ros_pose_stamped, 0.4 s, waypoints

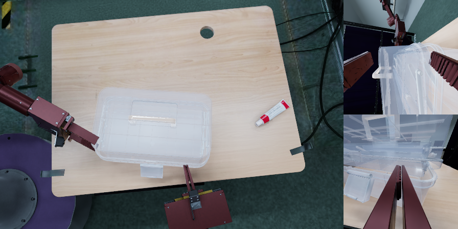R 536 -224 113, 22 97 -5, 98 -22 0, 0. L 342 -54 166, 57 -79 -20, -22 8 -97, 92. Camera 474 -259 946, 11 23 -97, 90 -44 0
right_pose: {position: {x: 0.5364, y: -0.2242, z: 0.1133}, orientation: {x: -0.566, y: -0.454, z: -0.538, w: 0.428}}
right_gripper: {position: 0.0000}
left_pose: {position: {x: 0.3419, y: -0.0541, z: 0.1664}, orientation: {x: -0.288, y: 0.718, z: -0.615, w: 0.153}}
left_gripper: {position: 0.0920}

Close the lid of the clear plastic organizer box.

right_pose: {position: {x: 0.5365, y: -0.2242, z: 0.1133}, orientation: {x: -0.566, y: -0.454, z: -0.538, w: 0.428}}
left_pose: {position: {x: 0.3388, y: -0.0493, z: 0.1685}, orientation: {x: -0.286, y: 0.759, z: -0.570, w: 0.129}}
